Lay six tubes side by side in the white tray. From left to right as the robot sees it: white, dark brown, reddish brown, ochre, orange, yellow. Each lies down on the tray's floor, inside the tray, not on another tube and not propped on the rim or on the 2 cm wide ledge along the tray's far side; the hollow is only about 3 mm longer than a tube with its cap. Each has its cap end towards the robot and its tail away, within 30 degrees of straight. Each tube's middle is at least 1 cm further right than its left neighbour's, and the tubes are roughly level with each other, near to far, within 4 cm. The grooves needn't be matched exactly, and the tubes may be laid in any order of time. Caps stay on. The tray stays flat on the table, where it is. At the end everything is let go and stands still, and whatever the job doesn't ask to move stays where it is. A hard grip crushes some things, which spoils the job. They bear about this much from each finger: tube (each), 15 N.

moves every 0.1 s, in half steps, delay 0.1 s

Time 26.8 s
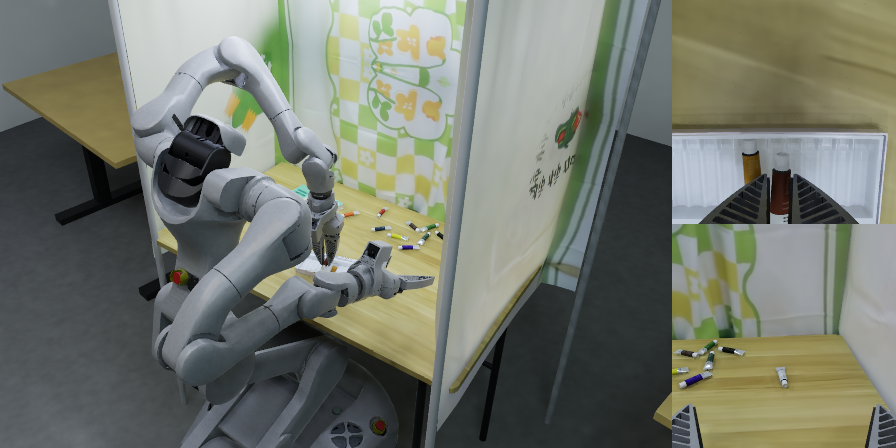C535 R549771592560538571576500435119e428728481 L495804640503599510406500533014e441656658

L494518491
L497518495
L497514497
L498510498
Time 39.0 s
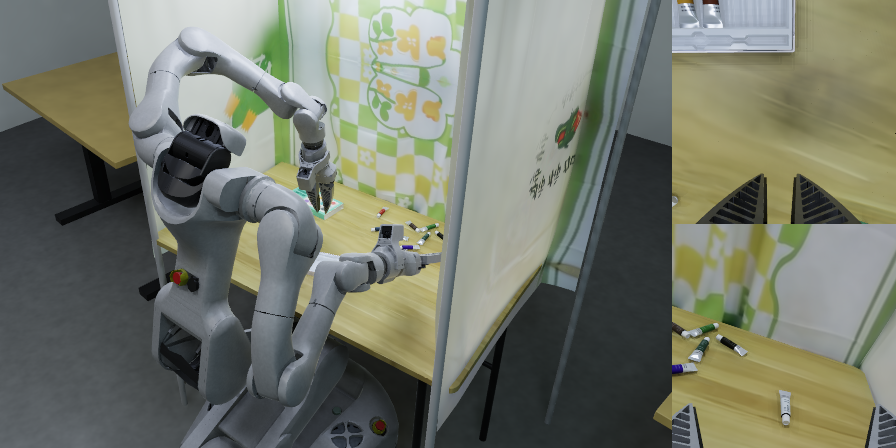C535 R565780622559539571581463453119e469761494 L490786685507598516406501534018e415653669

R557510645457476454500 L461498640494498499500
R546502635449472456500 L459502628494500499500e490540519
R540494624443470457500 L461502619e504546518
R522482600440468460500 L465506600494498499500
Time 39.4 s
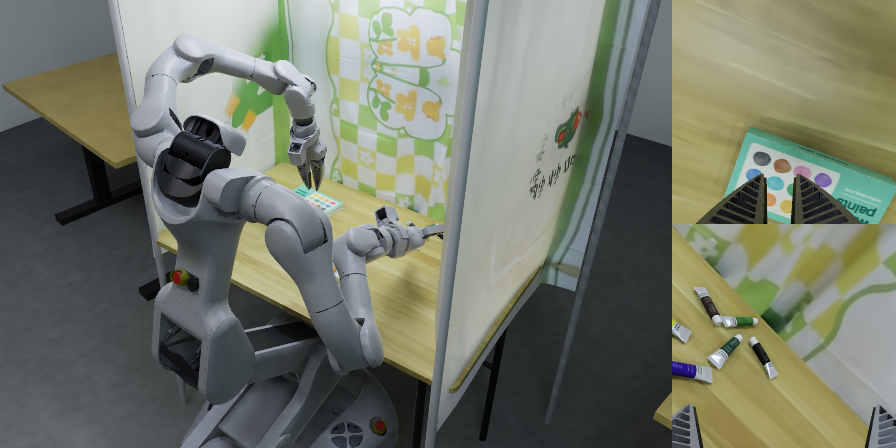C535 R567789651554548569573432490119e506765515 L483785714508599513406503535018e411658672

R504474583436464461500 L469508585494498501500
R469472566432456468500e623402641 L483504561
R436482555420446473500e625370651 L489504541
R418476545412436474500e623338657 L496502519
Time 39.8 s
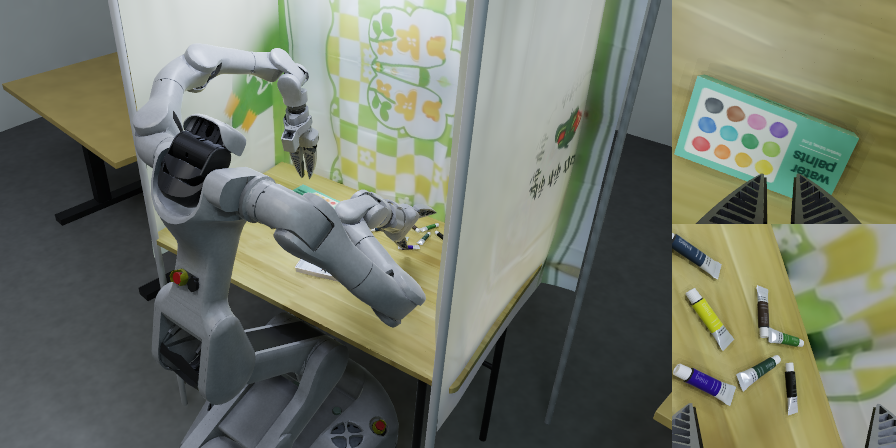C535 R560792665547564561557426534119e530753537 L477785730508599510406504534018e417665673

R419460540410428475500e617290669 L501502504
R430444536420428481500e587288653 L505500497
R430442534428428489500e547300637 L505500497
R431440540445432500500e510340610 L505500497
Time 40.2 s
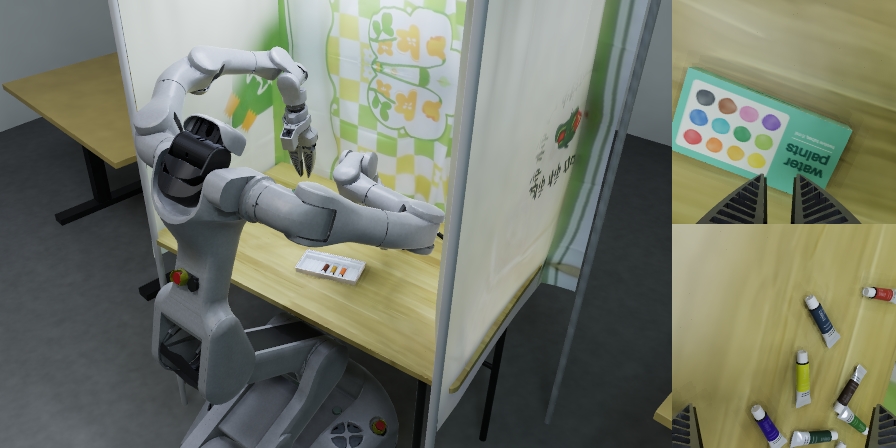C535 R540794669529589536525457587119e544726562 L477786732507599510406503534018e419666673

R431452542457440508500
R435474529464448512500
R433486521469452515500
R444488516476462513500
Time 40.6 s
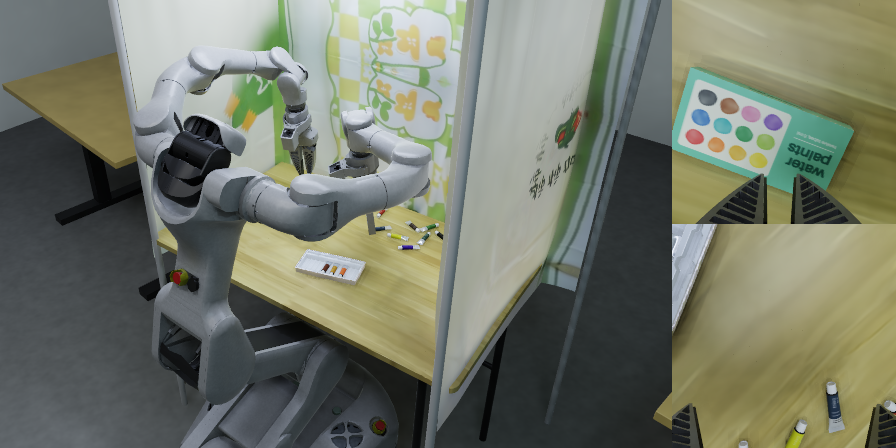C535 R524789673511598513486489598119e541704581 L477786732507599510406504534018e419666673

R452486517480468513500e445452557
R466490512488478509500
R478484519495486507500
R487496507497494505500
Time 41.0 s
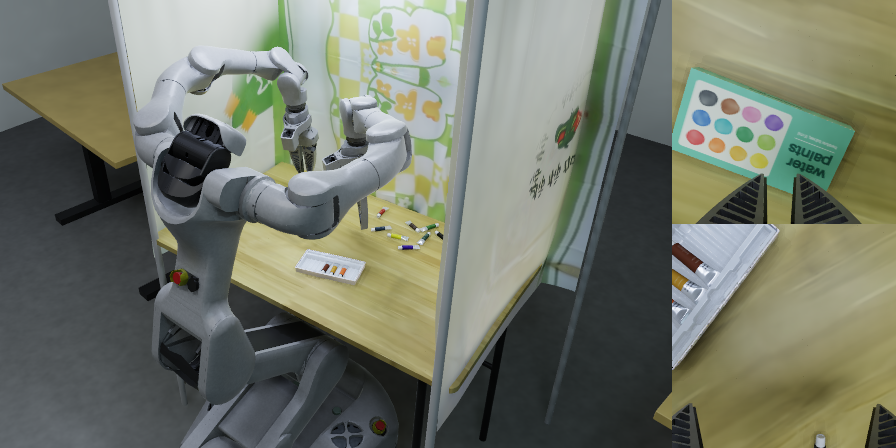C535 R515788674502600501467500594119e532697590 L477786732507599510406504534018e419666673

R499496504
hold
hold
hold
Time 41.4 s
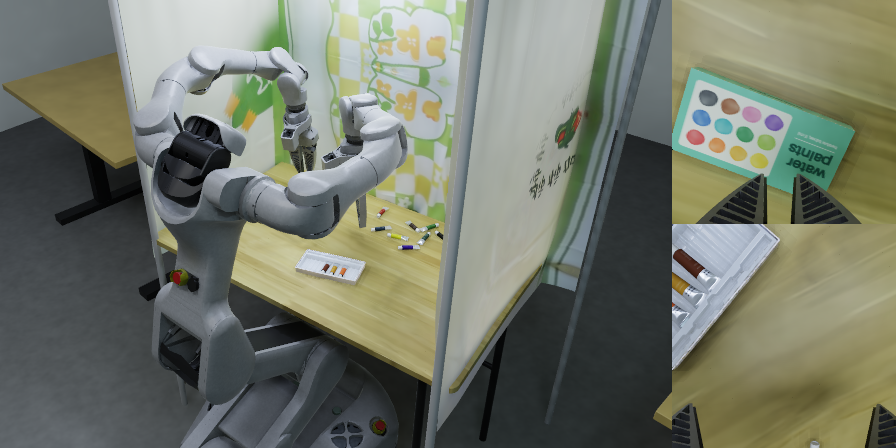C535 R515788675501600500465500594119e530696592 L477786732507599510406504534018e419666673

hold
hold
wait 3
R517508504502510502460
R536516506504520501460
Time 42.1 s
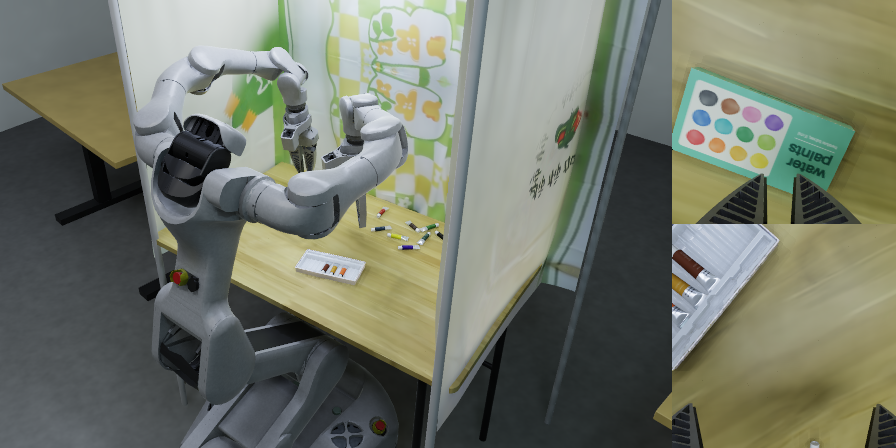C535 R515788675501600501467500594108e531696591 L477786731507599510406504534018e419666673

R567532508509536502460
R588544509511550504460e537504471
R606552507510558506463e532510470
R612542516514558507487
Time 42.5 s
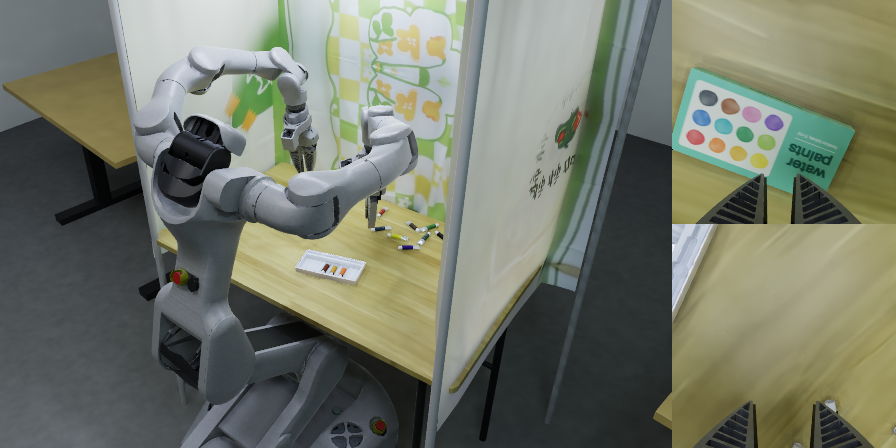C535 R529795677499600507494493600033e536698587 L477786731507599510406504534018e419666673

R599540513511550506500
R583542504508542507500
R544524505505526505500
R518514498501512504500
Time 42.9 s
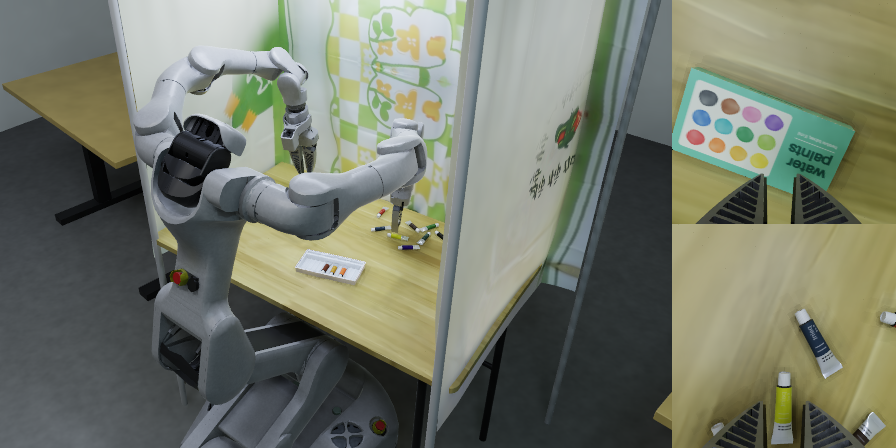C535 R547802680499599515527486595025e539703584 L477786731507599510406504534018e419666673

R500504502
hold
R494500501
R496500499
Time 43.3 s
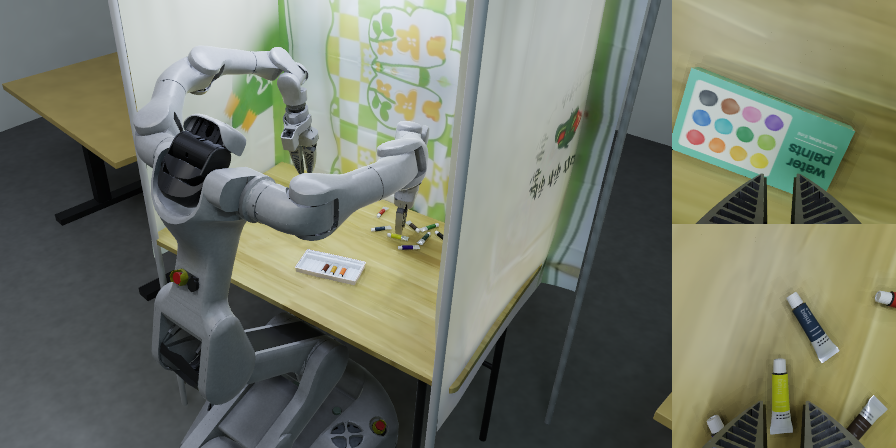C535 R550803680499599515530486594025e539704583 L477786731507599510406504534018e419666673

R496502499
R496502499
hold
hold
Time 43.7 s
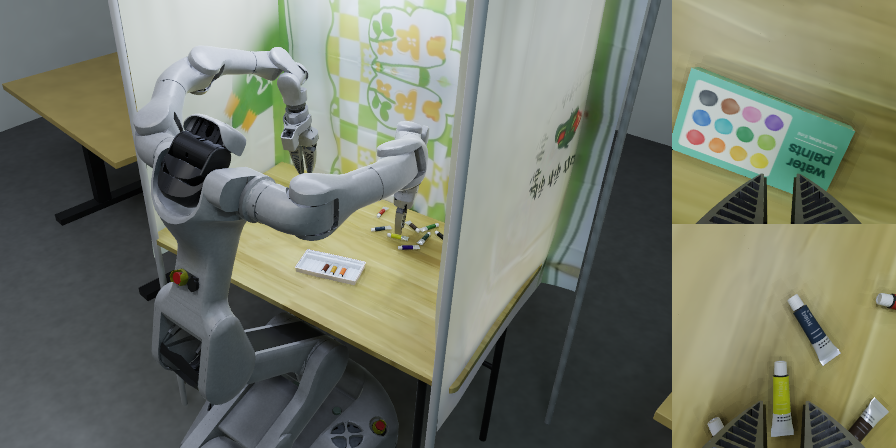C535 R549803680498599515530486594025e538704584 L477786731507599510406504534018e419666673

hold
R496502501
R493504504500498500500
R489510506
R489516506500496498500
R495520505
R502524502
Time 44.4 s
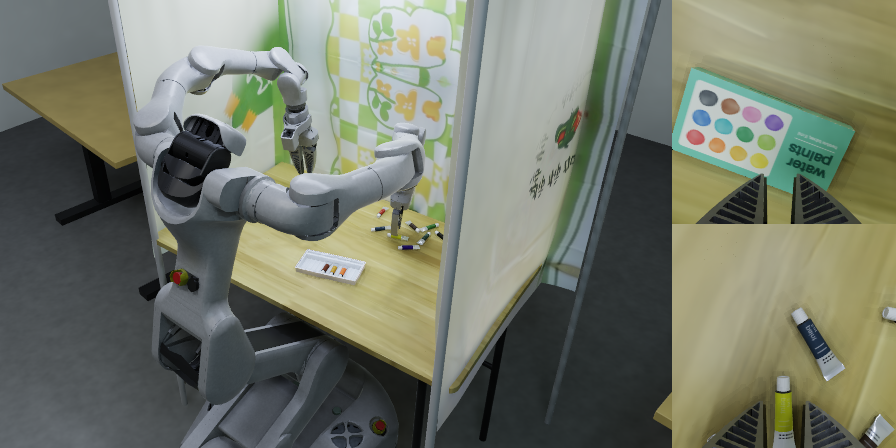C535 R546805681497599515529487595025e537706585 L477786731507599510406504534018e419666673

R506524501
R506522501
R508518500502500498493
R510514500502500498493
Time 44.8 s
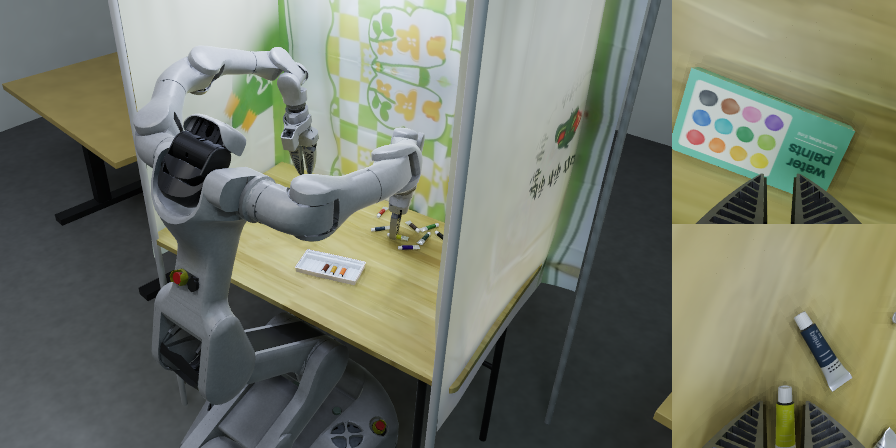C535 R545809681497599515529486595023e536708585 L477786731507599510406504534018e419666673

R510508498500500498492
R510504498500498498495
R508502498e500492502
R508502498e500490502
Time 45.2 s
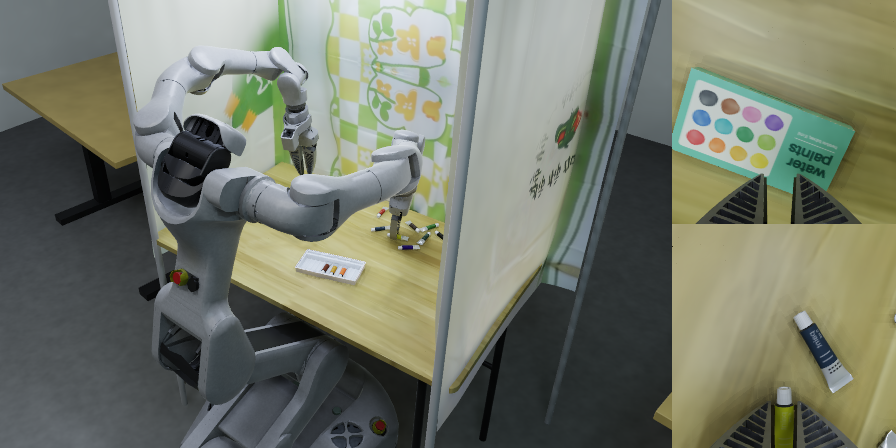C535 R545810681497599516528486595014e535709585 L477786731507599510406504534018e419666673

R510500500
R508502498
R508502498
R508502498
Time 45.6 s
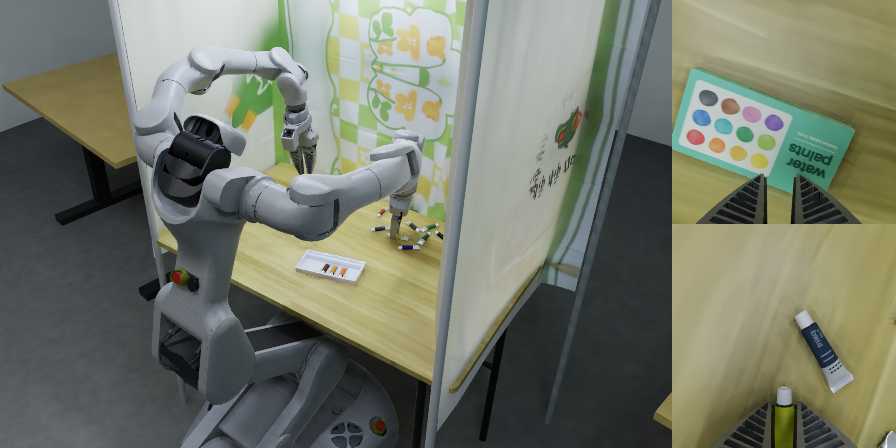C535 R546810681497599515528486595014e536707585 L477786731507599510406504534018e419666673

R508502498
R506502499
R508502498
R508502498
R508502498
R508502498
R508502498
R508502498
R508502498
R508502498
R508502498
R508494498
R508486498
R503472497
R501462496500498498500
R489460480499482494500
R477462462498466492500
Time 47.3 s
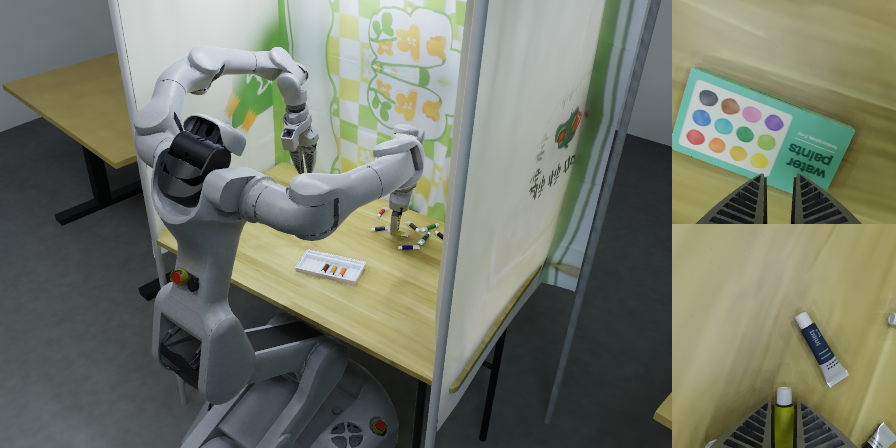C535 R545806680497599515525487596014e539703584 L477786731507599510406504534018e419666673

R465470444500448490500
R456480432499434488500
R443488416497422488500
R436490412495416489500
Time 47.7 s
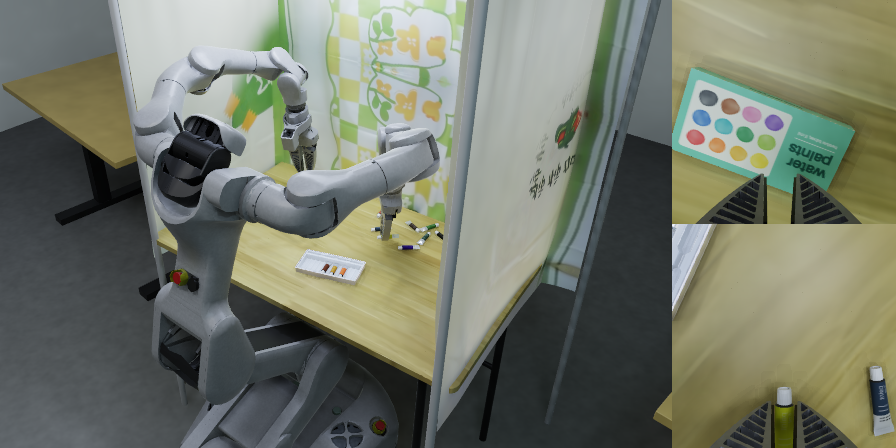C535 R535802666499599512484488598014e547693576 L477786731507599510406504534018e419666673

R430492407495414489500
R430496407496414491500
R434500412496420493500
R439504419494426493500
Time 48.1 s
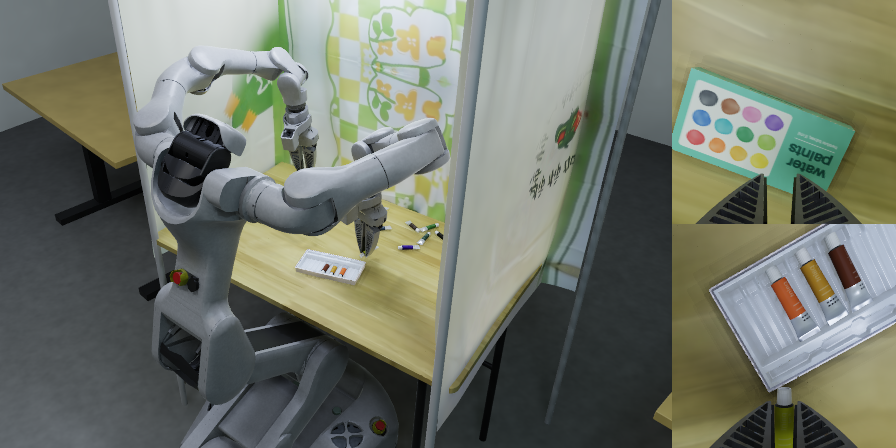C535 R521803647501600508430495571014e551684569 L477786731507599510406504534018e419666673

R451506435495440495500e505500493
R460506449497452497500e503508495
R477506468498472498500
R489504486498488500500
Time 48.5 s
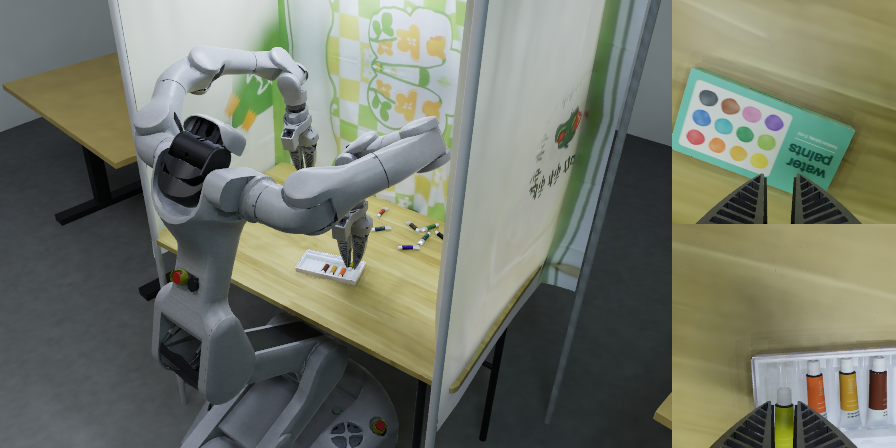C535 R512804634502600505408500538014e552683568 L477786731507599510406504534018e419666673

hold
hold
hold
hold
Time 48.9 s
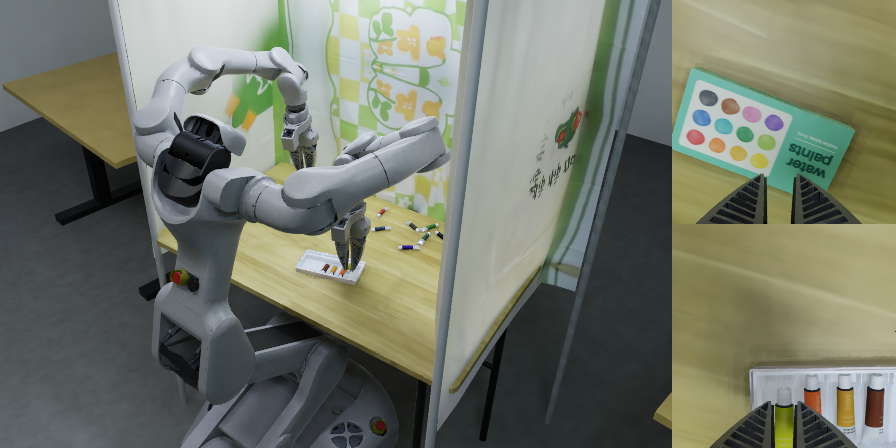C535 R511804633501600504407500536014e552683568 L477786731507599510406504534018e419666673

hold
hold
R500502500
R500504498502498498500
R498508498
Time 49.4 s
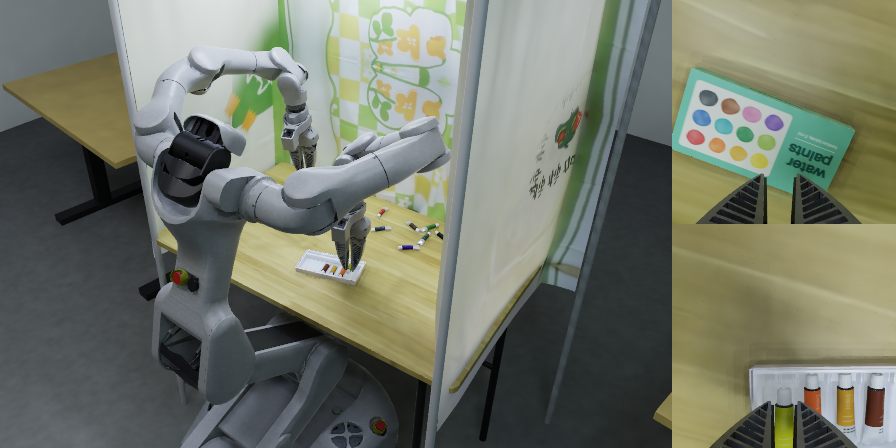C535 R511804633502600505406500535014e552683568 L477786731507599510406504534018e419666673

R497514497
R499518494
R498518492
R496518493
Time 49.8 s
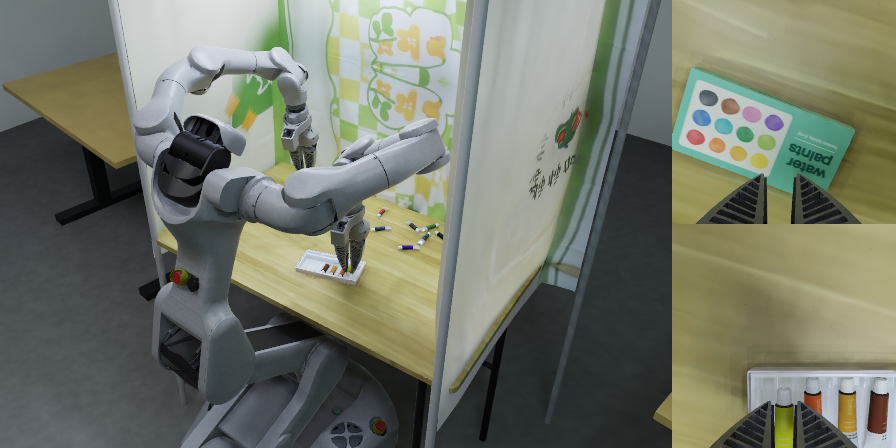C535 R511807633502600505406500534014e552684568 L477786731507599510406504534018e419666673

R497516495
R499514496
R499510496
R500506498500500500506
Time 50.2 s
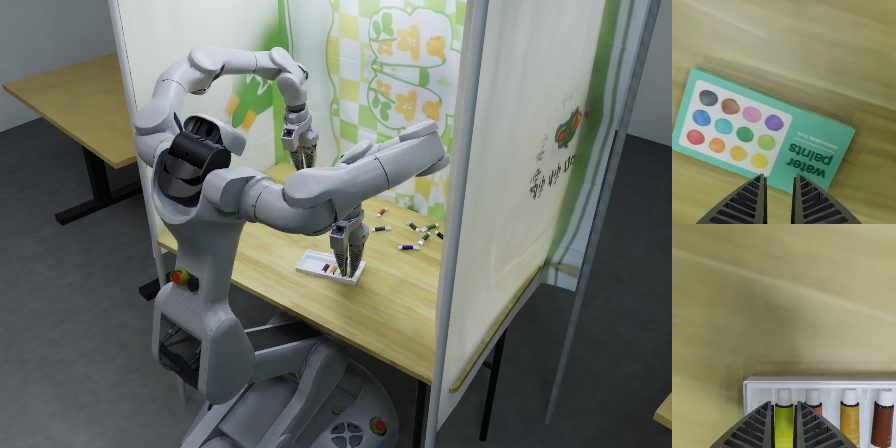C535 R510809632502600505406500534014e552685568 L477786731507599510406504534018e419666673

R502502500500500500506
hold
hold
hold
